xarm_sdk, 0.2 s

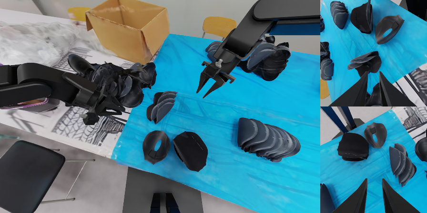R 447 -125 264, -34 40 -85, 73 68 2, 26. L 405 173 208, -8 -69 -72, -43 68 -60, 20. Base. Camera 216 25 569, 50 0 -87, 0 -100 0
right.set_servo_cartesian([447.0, -124.7, 263.8, 178.5, -31.5, 133.7])
right.set_gripper_position(217)
left.set_servo_cartesian([404.8, 173.3, 207.8, -140.4, -20.1, -163.7])
left.set_gripper_position(172)
base.move(0.0, 0.0, 0.0)

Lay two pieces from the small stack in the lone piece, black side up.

right.set_gripper_position(219)
left.set_servo_cartesian([406.5, 179.2, 208.7, -139.3, -20.5, -164.0])
left.set_gripper_position(180)
